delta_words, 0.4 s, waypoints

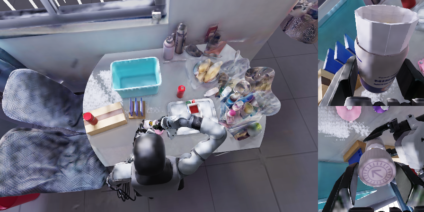R -16 886 254, -51 84 18, -69 -27 -67, 46. L -77 972 283, 22 24 95, 76 57 -32, 46. Camera 1068, -1 93 37, 100 1 0

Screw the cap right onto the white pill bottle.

R left 10 away 7 tipaway 1 tipleft 1 close 46 L up 3 away 1 tipaway 1 close 46
